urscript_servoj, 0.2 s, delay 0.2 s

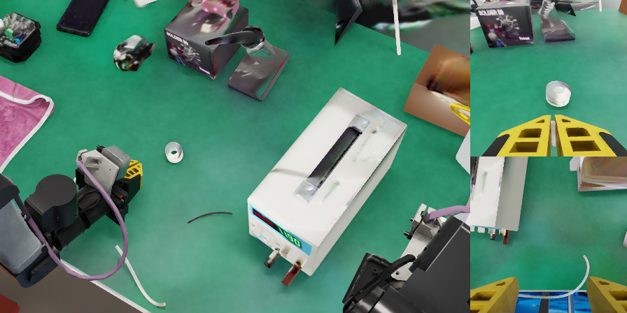R joints -12 78 97 -81 -5 -11, 288 -277 306, 48 -1 -88, 0 -100 1, 52. L joints -9 107 12 79 0 0, 363 173 64, 95 -15 -26, -15 -99 0, 3. Camera 45 -201 947, 42 23 -88, 49 -87 0
servoj([-0.2111, 1.3633, 1.6964, -1.4098, -0.0910, -0.1855]) # right
rq_move(114) # right
servoj([-0.1652, 1.8588, 0.2121, 1.3855, -0.0059, 0.0007]) # left
rq_move(248) # left

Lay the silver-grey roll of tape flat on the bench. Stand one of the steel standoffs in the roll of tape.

servoj([-0.2172, 1.3508, 1.7090, -1.4238, -0.0974, -0.1890]) # right
rq_move(115) # right
servoj([-0.1652, 1.8588, 0.2124, 1.3913, -0.0059, 0.0007]) # left
rq_move(255) # left
